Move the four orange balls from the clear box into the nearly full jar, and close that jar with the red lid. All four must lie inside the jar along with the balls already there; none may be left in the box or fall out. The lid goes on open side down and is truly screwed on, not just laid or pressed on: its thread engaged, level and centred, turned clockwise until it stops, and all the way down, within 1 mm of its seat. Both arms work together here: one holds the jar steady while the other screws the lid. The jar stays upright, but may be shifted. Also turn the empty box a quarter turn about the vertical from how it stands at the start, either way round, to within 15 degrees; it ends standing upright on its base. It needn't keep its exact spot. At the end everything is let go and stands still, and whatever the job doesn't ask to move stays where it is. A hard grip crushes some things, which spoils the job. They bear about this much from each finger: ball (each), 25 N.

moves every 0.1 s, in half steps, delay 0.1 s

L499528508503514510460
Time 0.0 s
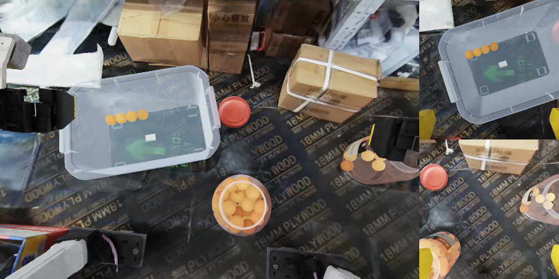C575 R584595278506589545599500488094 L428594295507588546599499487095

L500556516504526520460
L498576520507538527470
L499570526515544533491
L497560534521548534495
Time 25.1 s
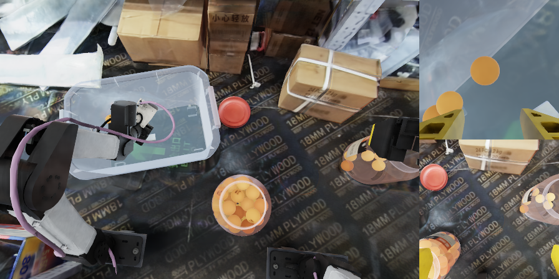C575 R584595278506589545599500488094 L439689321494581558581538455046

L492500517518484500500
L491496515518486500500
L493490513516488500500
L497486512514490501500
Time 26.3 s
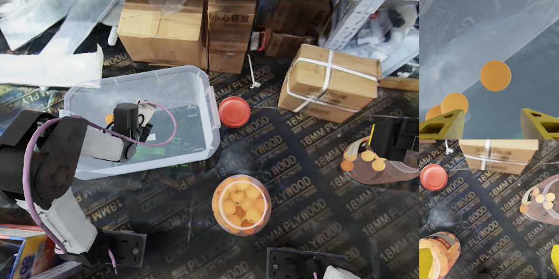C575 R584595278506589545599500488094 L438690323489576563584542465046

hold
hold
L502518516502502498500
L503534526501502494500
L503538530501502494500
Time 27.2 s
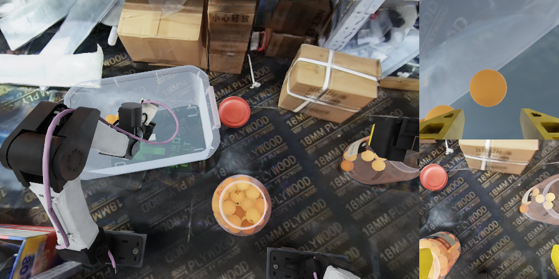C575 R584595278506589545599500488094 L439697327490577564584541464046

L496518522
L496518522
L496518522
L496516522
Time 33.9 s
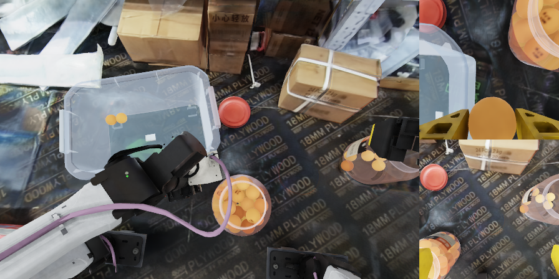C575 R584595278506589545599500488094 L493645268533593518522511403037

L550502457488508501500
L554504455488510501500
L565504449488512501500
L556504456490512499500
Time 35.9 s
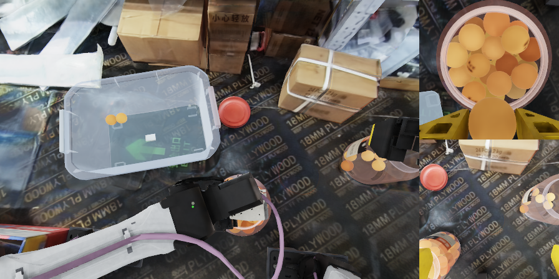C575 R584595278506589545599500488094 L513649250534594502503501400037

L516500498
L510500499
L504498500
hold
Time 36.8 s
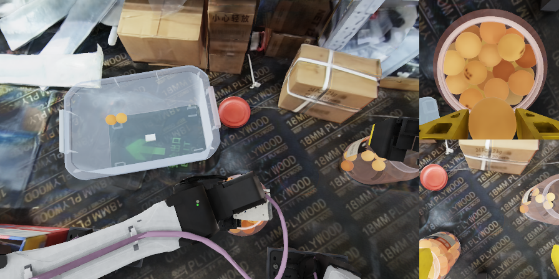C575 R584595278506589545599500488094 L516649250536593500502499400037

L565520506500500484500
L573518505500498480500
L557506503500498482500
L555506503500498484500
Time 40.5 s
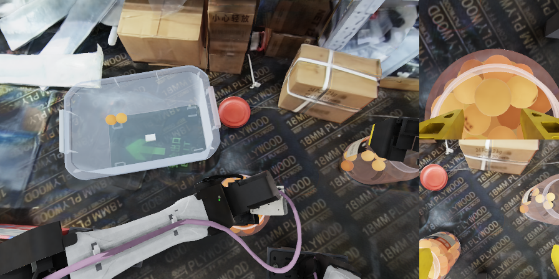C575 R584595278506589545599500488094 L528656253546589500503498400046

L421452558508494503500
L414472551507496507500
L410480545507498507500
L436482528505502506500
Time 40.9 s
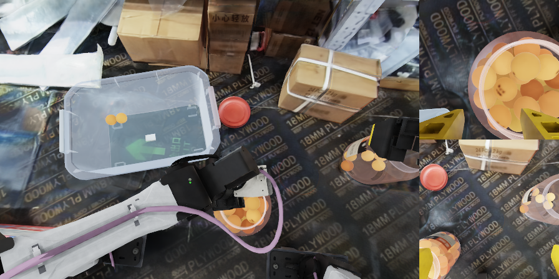C575 R584595278506589545599500488094 L517649262546589506510501401046

L437482530506502503500
L435484532506500503500
L418484542509498505500
L439482532506498503500
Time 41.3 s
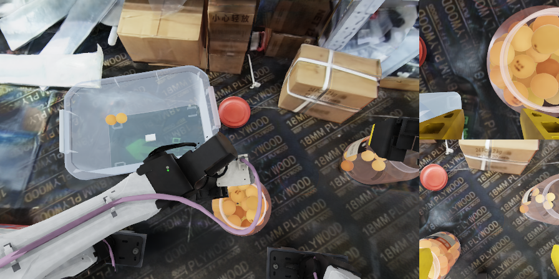C575 R584595278506589545599500488094 L508648268543590509513503401046

L440484528508500503500
L434490528506500503500
L417492538509498505500
L437488530506498503500
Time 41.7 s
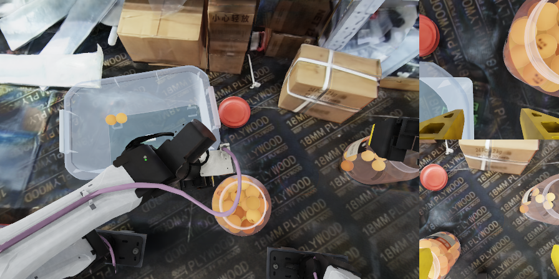C575 R584595278506589545599500488094 L498648274541590512518506402046

L440490526508500503500
L436492526508500503500
L421496534509498505500
L438492528508498503500
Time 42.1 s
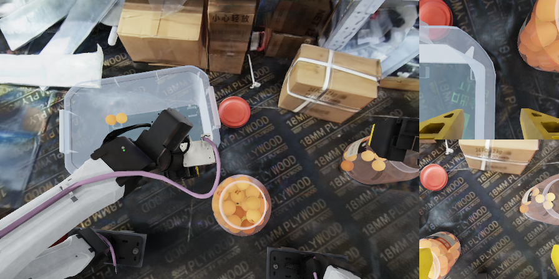C575 R584595278506589545599500488094 L488649280539591517522508403046

L442494526508500503500
L436498526509500505500
L423500536511496505500
L442494526508498503500
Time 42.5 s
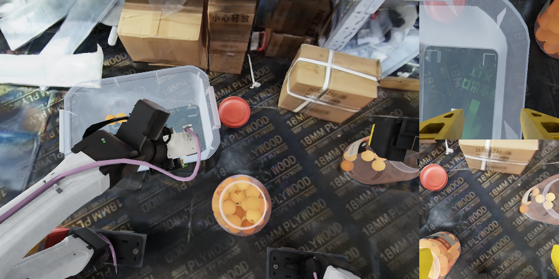C575 R584595278506589545599500488094 L478650286536591520526511404046

L446496525510500503500
L443496532512498503500
L425502539515494505500
L445498531513496505500
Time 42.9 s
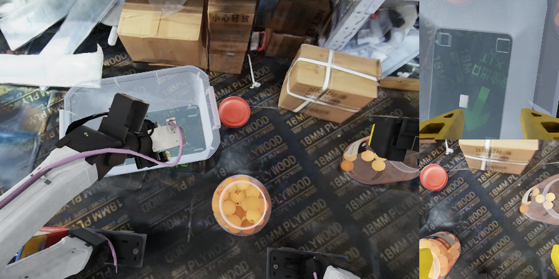C575 R584595278506589545599500488094 L468652290533591524531513406046

L449500531515498505500
L443504536515496507500
L426514541515492507500
L443510532513494507500
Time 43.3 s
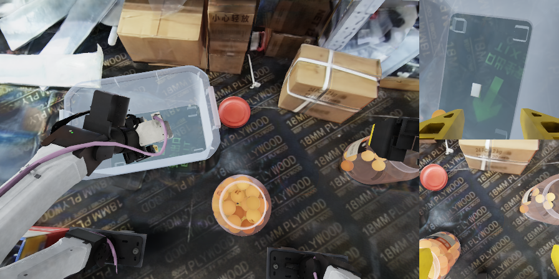C575 R584595278506589545599500488094 L459654295530591530536518409046

L445516533511496509500
L441520536513494509500
L426528543513488511500
L441520532511490509500
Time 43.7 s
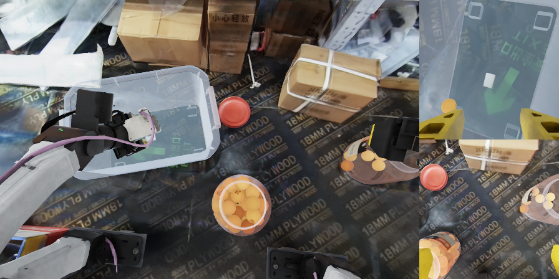C575 R584595278506589545599500488094 L450658300526590535541522412046

L445520535513492511500
L440522540517490512500
L424534546517484514500
L441524536513488513500
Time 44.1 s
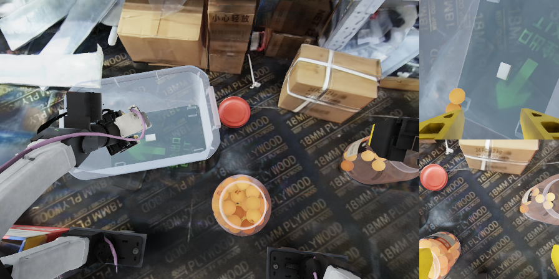C575 R584595278506589545599500488094 L442663304521589540546527416046

L446524539517486514500
L442528546520484516500
L428544547520478516500
L441530538515482515500
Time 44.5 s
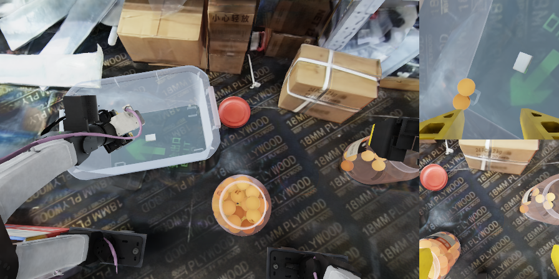C575 R584595278506589545599500488094 L434670309513588546551533421046

L448528543519480514500
L451528549524478516500
L448542547524474516500
L453532537519476512500
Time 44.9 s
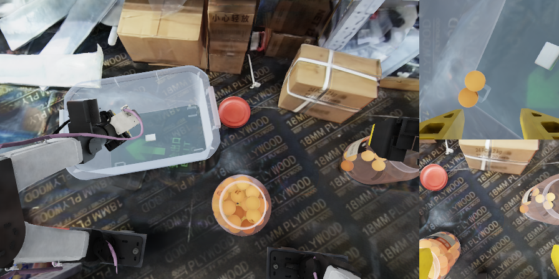C575 R584595278506589545599500488094 L428678313505586551555540427046

L459518538521476512500
L464506542521478512500
L469512535519480510500
L474514527515482509500
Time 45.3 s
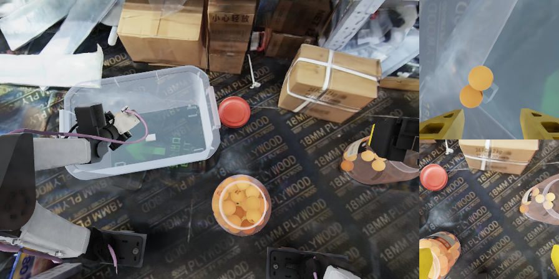C575 R584595278506589545599500488094 L424685316496583556559547435046

L478510524513484509500
L480504522513486507500
L484504520511488507500
L486504519511488507500
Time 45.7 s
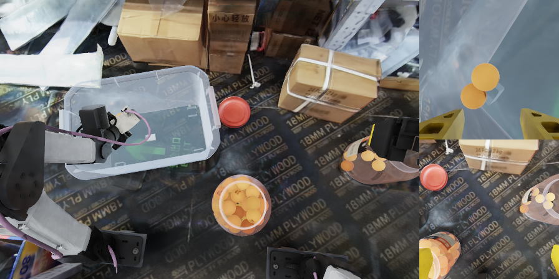C575 R584595278506589545599500488094 L422688318490580559562551440046

L488506517509488507500
L488504517509490505500
L487496515509492505500
L489492515506494503500
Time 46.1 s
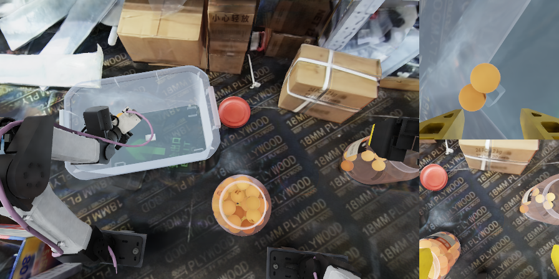C575 R584595278506589545599500488094 L421691319488579560563553443046

L489490515506494503500
L491492511504496504500
L491492511504496504500
L491492511504496504500
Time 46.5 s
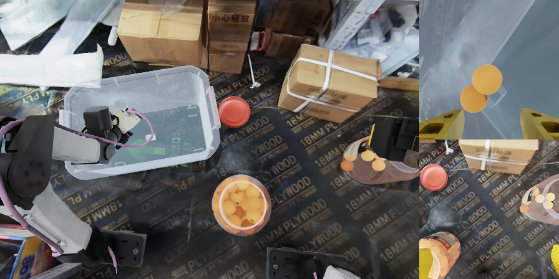C575 R584595278506589545599500488094 L421690319487579560563553444046

L493492511504496504500
L495494509
L497496508
L499496506
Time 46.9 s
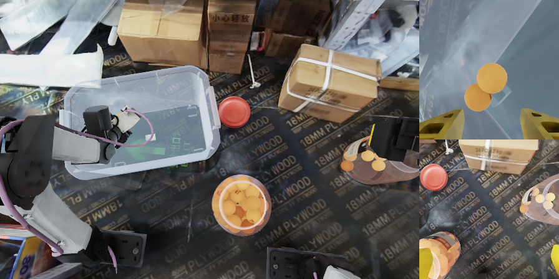C575 R584595278506589545599500488094 L420690320485578561563555446046

L500498504
hold
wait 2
L497520512
L494538523
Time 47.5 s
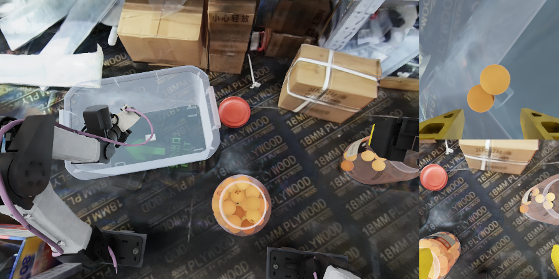C575 R584595278506589545599500488094 L420690321485577562563556446046

L492540521
L492534519
L492522521
L492518523
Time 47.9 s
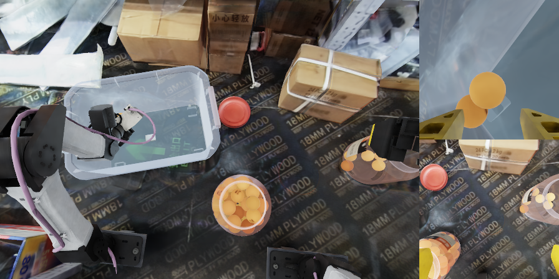C575 R584595278506589545599500488094 L420696324485578561563555446046

L490518517
L491516511
L489516509
L489514509
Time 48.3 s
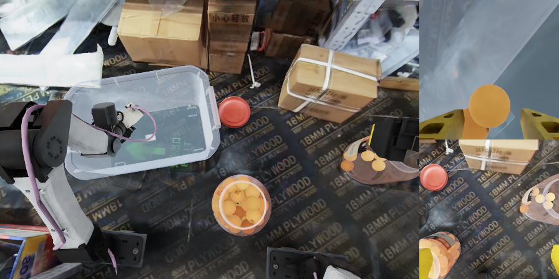C575 R584595278506589545599500488094 L420699327484577562563556446046

L489514509
L491516509
L491514507
L492510503
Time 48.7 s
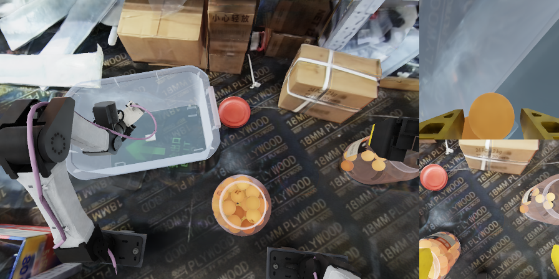C575 R584595278506589545599500488094 L419701329484577562564556447046

L492504499
L492502499
L492500499
L492500499
L494502501
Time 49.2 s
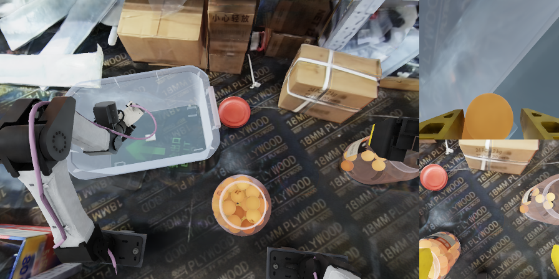C575 R584595278506589545599500488094 L419702329484577562564556447046

hold
hold
hold
hold
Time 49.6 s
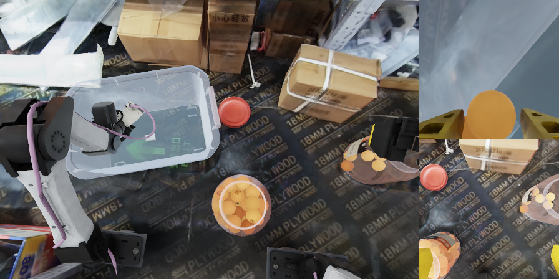C575 R584595278506589545599500488094 L418702329484577562563556446046

L502500502500500498495
L502500502500500498495
L500502502500500500494
L500502500498500500494
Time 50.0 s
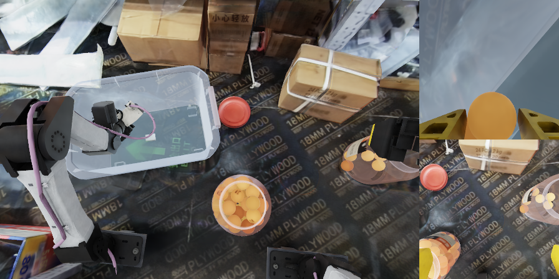C575 R584595278506589545599500488094 L418702329485577562563556446042

hold
L500502496
L502478484
L507454469
L510434457
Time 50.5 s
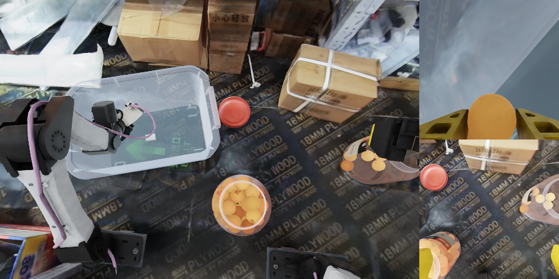C575 R584595278506589545599500488094 L418702329485577561563555446038

L512416457
L507438473
L504468480
L504496482
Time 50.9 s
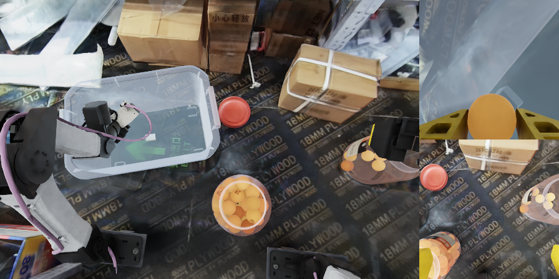C575 R584595278506589545599500488094 L418691325485576563563557447038

L506502479
L504500483
L504498483
L503496490
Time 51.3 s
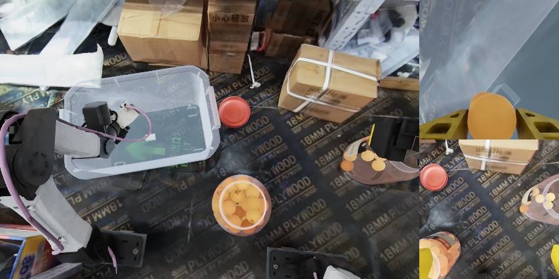C575 R584595278506589545599500488094 L419692324485577561563555446038

L502490498
L500490504
L500494502
L500498500
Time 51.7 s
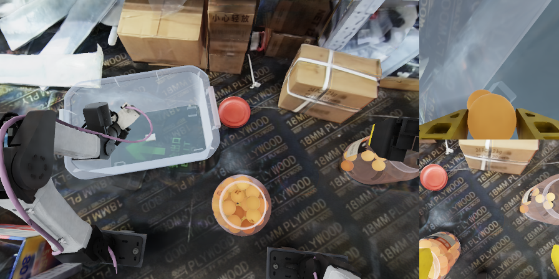C575 R584595278506589545599500488094 L419691323485578561563555445038

hold
hold
hold
L509466489491514495500
L518430478483526492500
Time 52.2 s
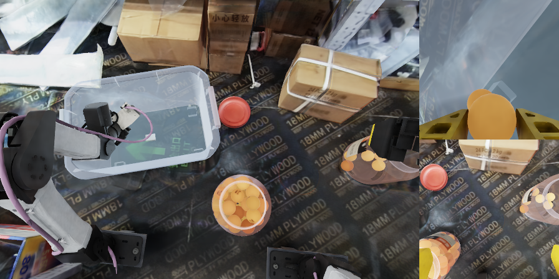C575 R584595278506589545599500488094 L419691322485578561563555445038

L539402462477538488500
L555402446469546487500
L575426426460548486500
L592440413454550486500
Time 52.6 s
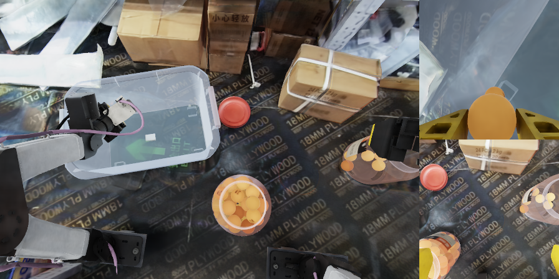C575 R584595278506589545599500488094 L424672320496581559557550435038

L594458411456544486500
L590466417463538488500
L579470426467530489500
L555480444475522492500
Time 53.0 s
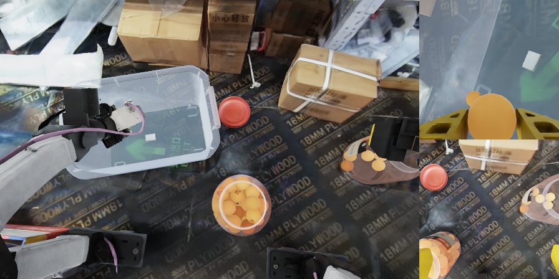C575 R584595278506589545599500488094 L437663309511589545545536418038

L556474452481520492500
L558470452483520492500
L571462449483522490500
L557466464487516491500
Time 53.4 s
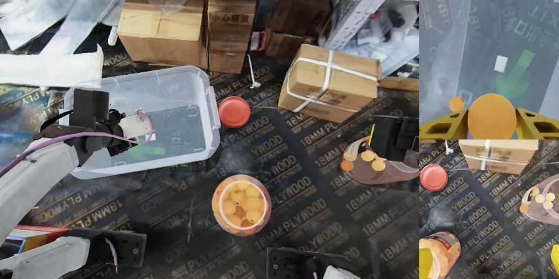C575 R584595278506589545599500488094 L446659301516592535537528411038

L557468462487512491500
L560472456485512491500
L571466449485514489500
L555470463487510491500
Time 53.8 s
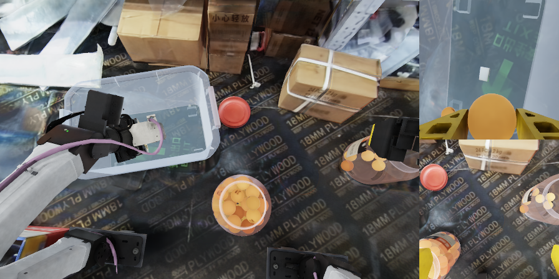C575 R584595278506589545599500488094 L455655294521593529529522407038

L555470463487508491500
L560472456487508491500
L573470447487512491500
L556472460489508491500
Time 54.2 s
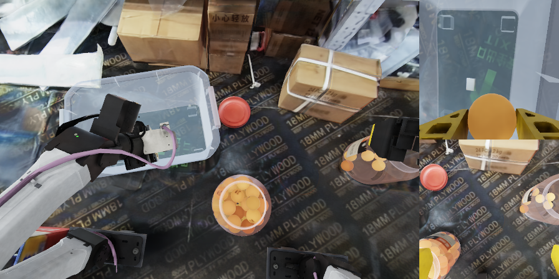C575 R584595278506589545599500488094 L464652288524594523523518404038

L555474463489506493500
L558476458487506493500
L571474449487510493500
L555476463489506493500
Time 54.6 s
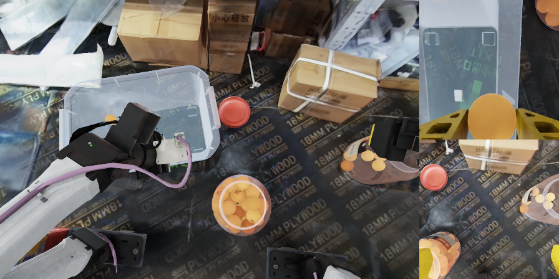C575 R584595278506589545599500488094 L473649280527595518518513402038

L553478463489504493500
L558480458489504493500
L573478449489508493500
L558480460491506493500
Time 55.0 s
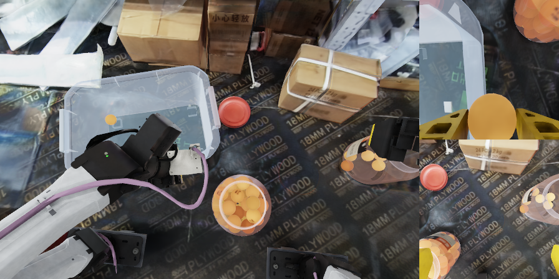C575 R584595278506589545599500488094 L482647273530595513513510401038

L555486465489502495500
L558492460488502497500
L572492451488506497500
L559496462490504497500
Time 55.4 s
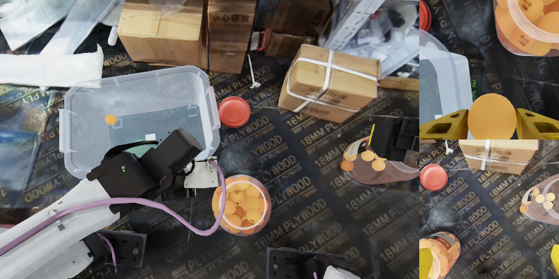C575 R584595278506589545599500488094 L491645266533594509509507401038

L555500465490502497500
L563502462492502497500
L574502459492504497500
L567498467494504497500
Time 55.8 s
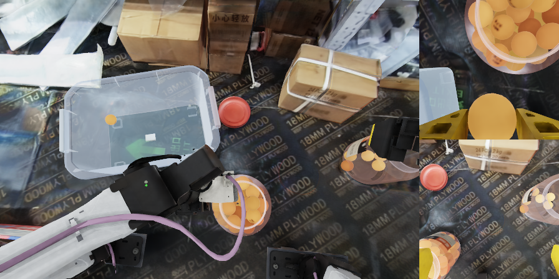C575 R584595278506589545599500488094 L499646258533594504504502400038

L559502482
L553504489498498496500
L551508489
L548508493498500496500
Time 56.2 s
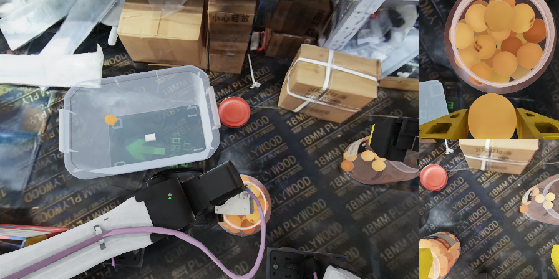C575 R584595278506589545599500488094 L506647252533594501503500400038

L544506498
L540504500
L536502501
L534502501
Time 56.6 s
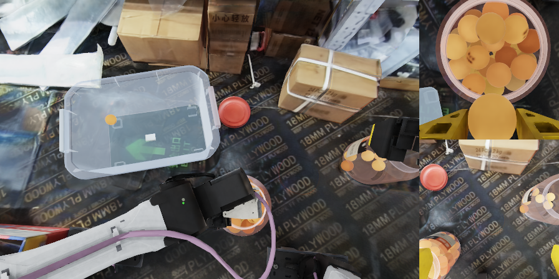C575 R584595278506589545599500488094 L510648250534594500503499400038

L534502501
L534504499500502498500
L530502501
L523502506
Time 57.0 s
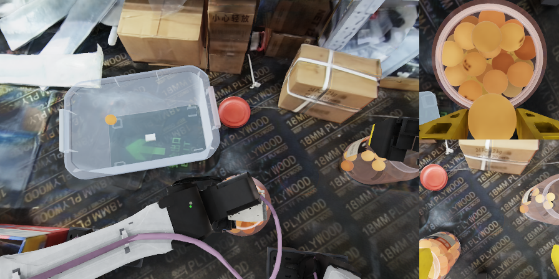C575 R584595278506589545599500488094 L513649249534594500502499400038

L519500506
L519500506
L517500506
L517500506
L515500505
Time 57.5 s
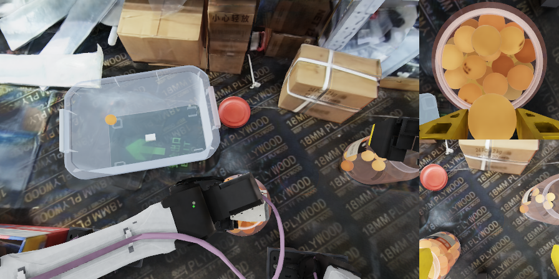C575 R584595278506589545599500488094 L514649249534594500502499400038

L508500503
L504500502
hold
hold
